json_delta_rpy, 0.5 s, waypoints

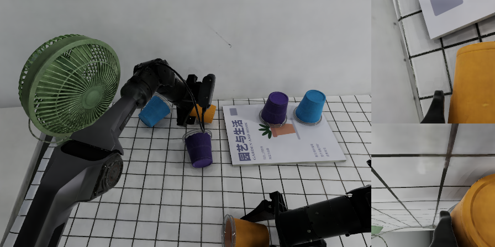R 204 -74 31, 3 76 -65, -100 5 2, 59. L 557 12 35, 31 -49 -82, -86 23 -46, 67. Camera 13 37 584, 67 2 -74, 0 -100 -3

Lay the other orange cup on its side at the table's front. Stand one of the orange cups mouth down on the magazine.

{"right": {"position": {"x": 27.8, "y": -8.9, "z": 30.9}, "rotation": {"roll": -5.3, "pitch": -6.2, "yaw": 3.5}, "grip": 0.43}, "left": {"position": {"x": -26.7, "y": 3.5, "z": 52.7}, "rotation": {"roll": 1.3, "pitch": 4.0, "yaw": 3.1}, "grip": 0.43}}
